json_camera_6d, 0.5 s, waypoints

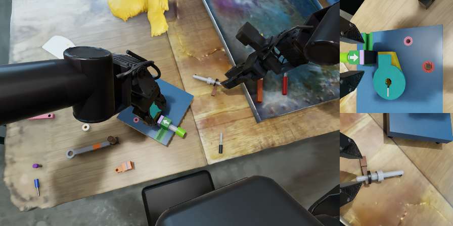R 214 -125 701, -42 19 89, 48 -79 39, 41. L -40 9 614, 24 44 87, 49 -82 28, 50. Camera 709, 0 -32 -95
{"right": {"position": [0.214, -0.125, 0.701], "rotation": [-0.770, -0.589, -0.246, 0.477, -0.787, 0.393], "gripper": 0.041}, "left": {"position": [-0.040, 0.009, 0.614], "rotation": [-0.836, -0.363, 0.411, 0.494, -0.823, 0.279], "gripper": 0.050}}

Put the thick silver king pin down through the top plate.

{"right": {"position": [0.151, -0.168, 0.704], "rotation": [-0.847, -0.438, -0.302, 0.351, -0.887, 0.301], "gripper": 0.042}, "left": {"position": [-0.040, 0.009, 0.614], "rotation": [-0.837, -0.363, 0.410, 0.494, -0.823, 0.280], "gripper": 0.051}}
